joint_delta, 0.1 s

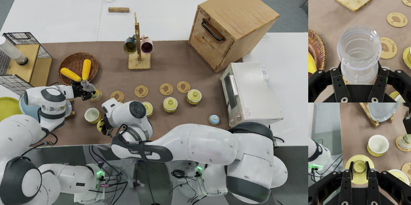R joints 16 2 51 -128 33 163 -44, 251 233 181, 8 61 -79, 99 -13 0, 28. L joints -12 -16 16 -151 -66 143 108, 495 341 113, 46 -54 -70, -76 -65 0, 62. Camera 12 -26 1025, 38 -2 -92, -4 -100 0

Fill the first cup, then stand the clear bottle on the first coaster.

R500500500500500500500472 L491546506519453515533460
